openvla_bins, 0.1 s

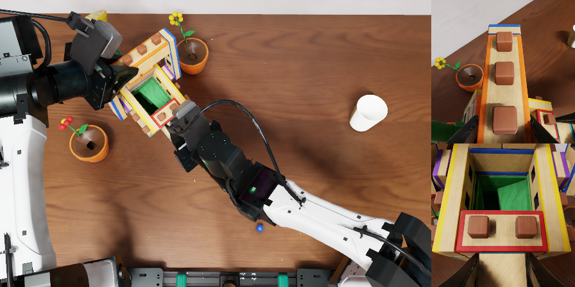R -80 -39 738, -63 -54 56, 74 -63 23, 32. L -158 -136 641, 64 -34 69, 67 69 -29, 31. Camera 901, 0 -34 -94

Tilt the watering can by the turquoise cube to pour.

128 128 128 128 128 128 86 129 128 128 128 128 128 0
